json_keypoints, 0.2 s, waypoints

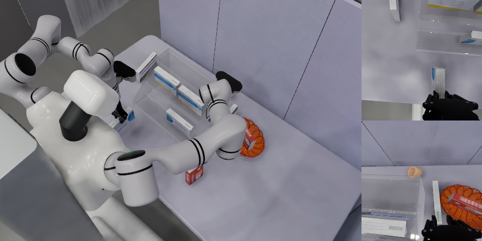R 474 -145 118, 34 8 -94, 4 -100 -7, 29. L 227 150 107, 0 -4 -100, 3 -100 4, 19. Camera -189 -528 1315, 40 35 -85, 65 -76 -1
{"right": {"points": [433.1, -154.3, 230.6, 473.2, -120.1, 120.0, 475.3, -169.0, 116.6]}, "left": {"points": [226.3, 154.3, 227.3, 227.3, 130.5, 108.2, 226.0, 169.1, 106.7]}}

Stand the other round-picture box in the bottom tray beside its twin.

{"right": {"points": [433.8, -154.9, 231.2, 472.8, -120.3, 120.3, 475.5, -169.1, 116.9]}, "left": {"points": [227.4, 150.7, 234.0, 231.1, 130.3, 114.7, 225.8, 162.3, 113.4]}}
